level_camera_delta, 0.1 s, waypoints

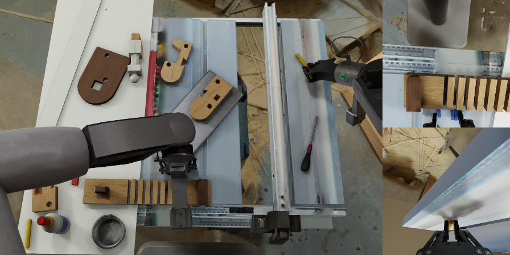R 321 902 484, -32 77 55, -86 0 -51, 9. L -31 902 199, -1 100 1, -100 -1 -8, 41. Camera 909, 0 95 33, 100 0 0

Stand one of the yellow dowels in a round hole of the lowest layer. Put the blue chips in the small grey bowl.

R501499501500499500491 L500500497499501500459
